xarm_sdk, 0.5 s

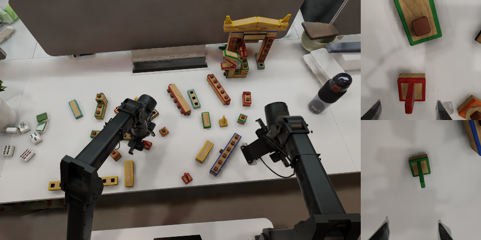R 308 -342 132, 14 -16 -98, 94 34 8, 44. L 393 104 55, -1 2 -100, 89 -45 -1, 48. Camera 39 -28 903, 46 -1 -89, -7 -100 -2
right.set_servo_cartesian([307.7, -342.4, 131.7, 175.1, 11.2, 109.2])
right.set_gripper_position(428)
left.set_servo_cartesian([393.0, 104.5, 54.6, -179.3, -0.7, 63.2])
left.set_gripper_position(464)

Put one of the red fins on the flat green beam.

right.set_servo_cartesian([309.3, -340.7, 133.7, 174.5, 10.9, 109.2])
left.set_servo_cartesian([391.7, 101.5, 18.0, -179.6, -0.2, 63.2])
left.set_gripper_position(475)
